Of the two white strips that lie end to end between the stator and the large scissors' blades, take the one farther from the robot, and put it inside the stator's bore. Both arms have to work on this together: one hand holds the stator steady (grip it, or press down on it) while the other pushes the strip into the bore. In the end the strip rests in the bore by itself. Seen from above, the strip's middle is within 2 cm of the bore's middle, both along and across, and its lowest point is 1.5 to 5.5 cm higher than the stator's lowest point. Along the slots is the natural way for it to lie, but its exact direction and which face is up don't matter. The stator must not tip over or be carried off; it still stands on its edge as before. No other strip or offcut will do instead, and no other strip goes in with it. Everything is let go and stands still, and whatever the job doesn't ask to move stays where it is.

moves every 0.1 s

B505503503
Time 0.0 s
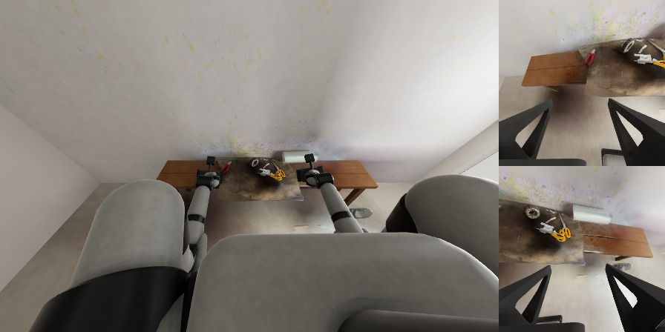C546 R580659385509565575598482503089e572607267 L441660382485566574598520502089e454607266

L501502499 B509505501
L501502498 B513508500
B516510500
B517510500
B517511500
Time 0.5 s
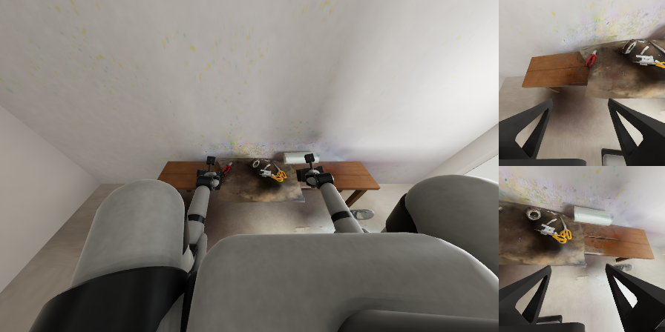C546 R580659385509565575598482503089e572607267 L441660382485566574598520502089e454607265

B517510500
B517511500
B517511500
B517511500
B517511500
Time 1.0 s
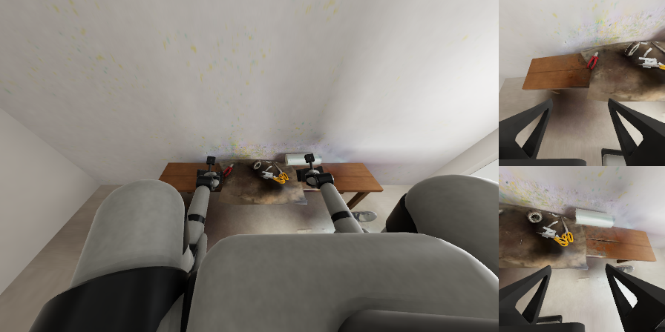C546 R580659385509565575598482503089e572607267 L441660382485566574598520502089e454607265

B517510500
B517510500
B517510500
B517510500
B517511500
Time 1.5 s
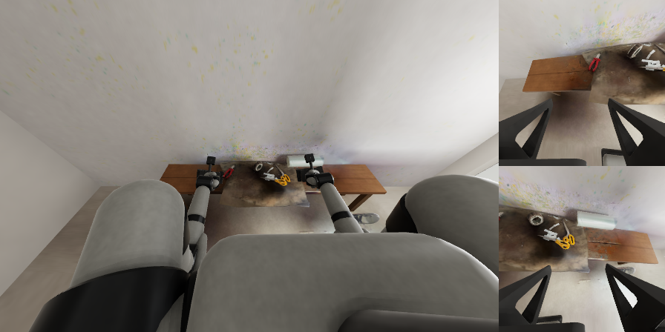C546 R580659385509565575598482503089e572607267 L441660382485566574598520502089e454607265

B517511500
B517511500
B517511500
B517510500
B517510500
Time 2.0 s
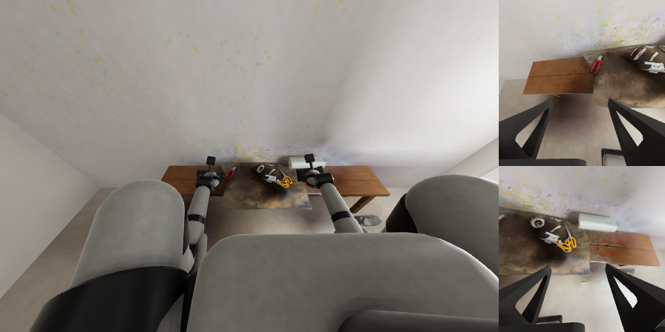C546 R580659385509565575598482503089e572607267 L441660382485566574598520502089e454607265

B517510500
B517511500
B517511500
B517511500
B517511500
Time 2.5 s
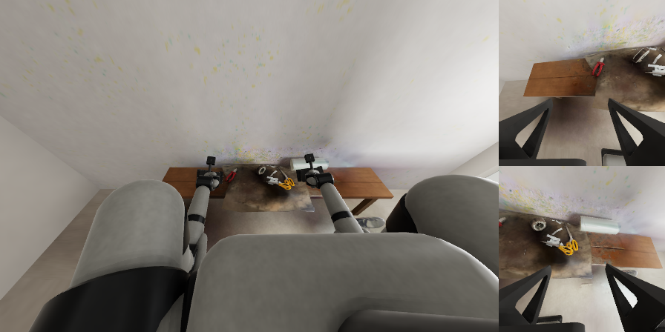C546 R580659385509565575598482503089e572607267 L441660382485566574598520502089e454607265

B517510500
B517510500
B517510500
B517511500
B517511500
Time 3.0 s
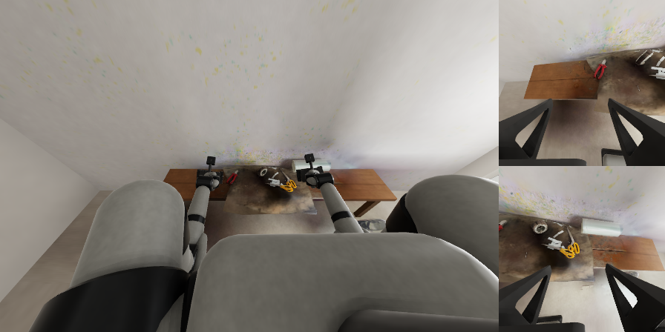C546 R580659385509565575598482503089e572607267 L441660382485566574598520502089e454607265

B517511500
B517511500
B517510500
B517510500
B517510500
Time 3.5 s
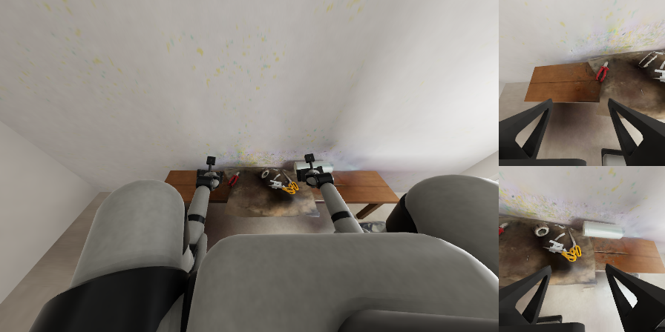C546 R580659385509565575598482503089e572607267 L441660382485566574598520502089e454607265

B517511500
B517511500
B517511500
B517511500
B517510500
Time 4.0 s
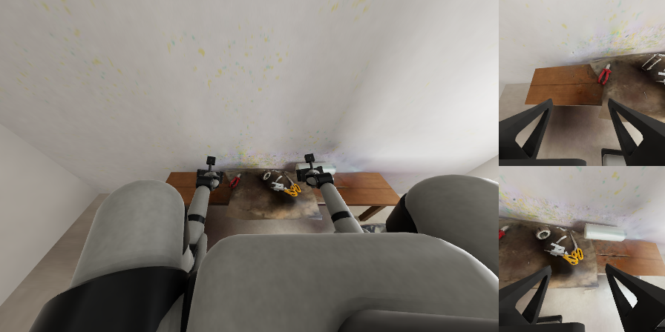C546 R580659385509565575598482503089e572607267 L441660382485566574598520502089e454607265

B516510500
B517510501
B517511500
B517511500
B517511500
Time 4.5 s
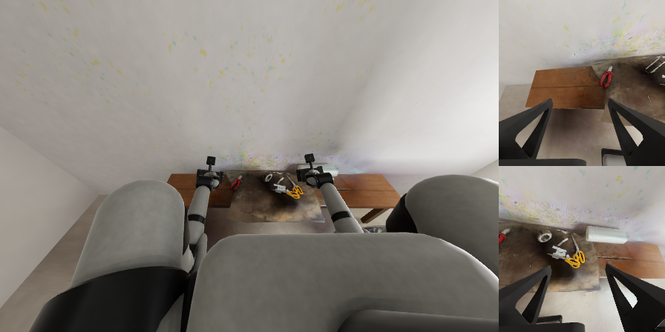C546 R580659385509565575598482503089e572607267 L441660382485566574598520502089e454607265

B517511500
B517510500
B517510500
B517510500
B517511500
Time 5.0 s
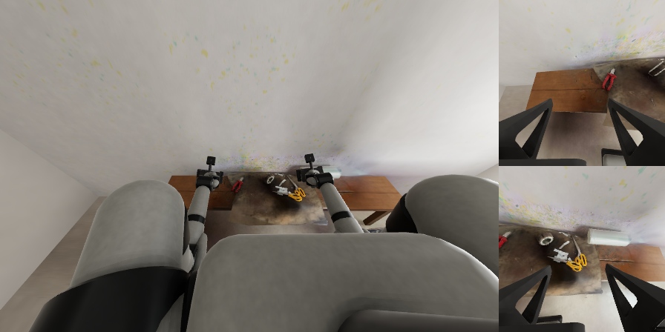C546 R580659385509565575598482503089e572607267 L441660382485566574598520502089e454607265

B517511500
B517511500
B517511500
B517510500
B517510500
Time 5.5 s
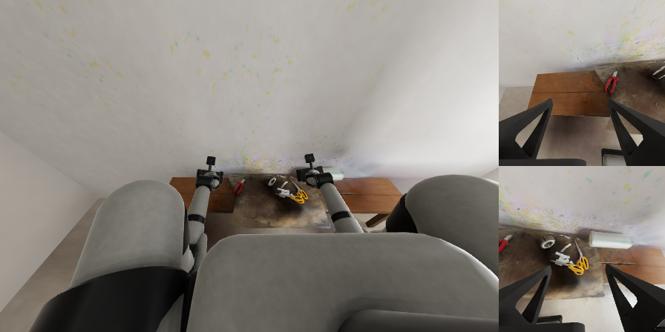C546 R580659385509565575598482503089e572607267 L441660382485566574598520502089e454607265

B517510500
B517511500
B517511500
B517511500
B517511500
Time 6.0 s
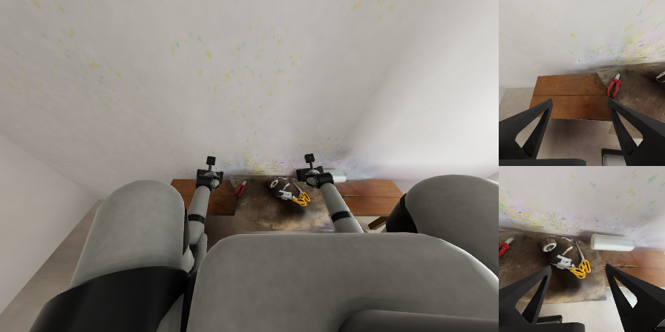C546 R580659385509565575598482503089e572607267 L441660382485566574598520502089e454607265

B517510500
B517510500
B517510500
B517511500
B517511500
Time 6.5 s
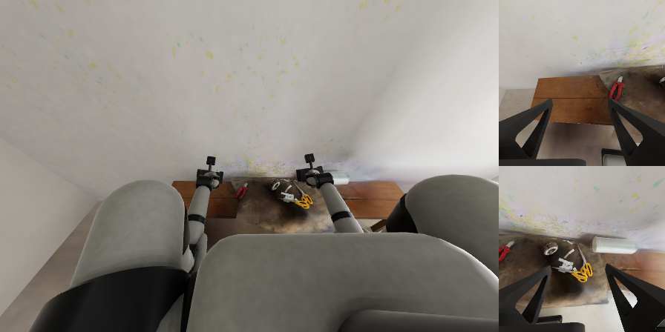C546 R580659385509565575598482503089e572607267 L441660382485566574598520502089e454607265

B517511500
B517511500
B517510500
B517510500
B517510500
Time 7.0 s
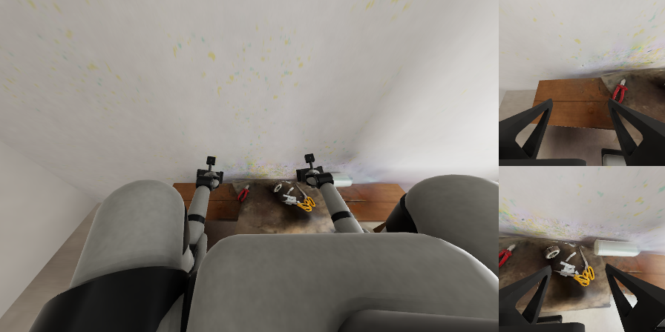C546 R580659385509565575598482503089e572607267 L441660382485566574598520502089e454607265

B517511500
B517511500
B517511500
B517511500
B517510500
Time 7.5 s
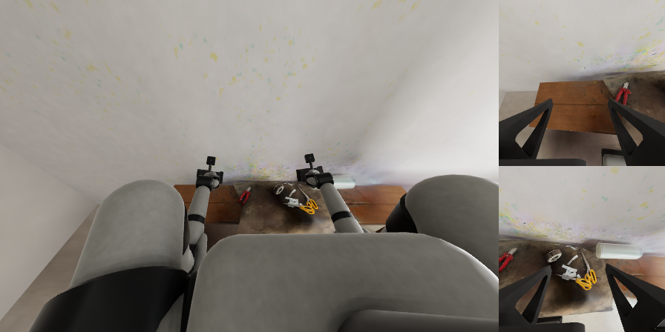C546 R580659385509565575598482503089e572607267 L441660382485566574598520502089e454607265

B517510500
B517510500
B517511500
B517511500
B517511500
